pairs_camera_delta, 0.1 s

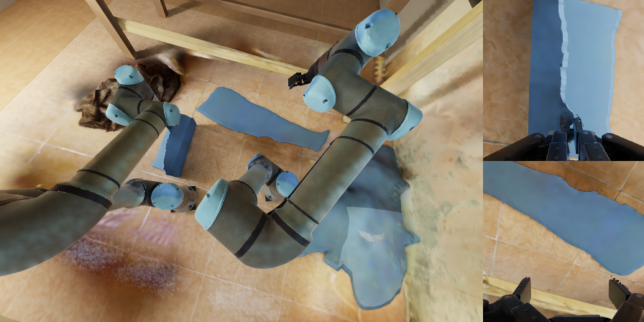R 246 -312 581, -8 -19 98, -99 10 -7, 88. L -405 -197 774, -5 31 95, -99 -14 -1, 9. Camera 871, 6 -31 -95

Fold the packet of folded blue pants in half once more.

L: position x=-7 y=+0 z=+9 rotation rx=-0.2 ry=-0.1 rz=+0.0 grip=-9
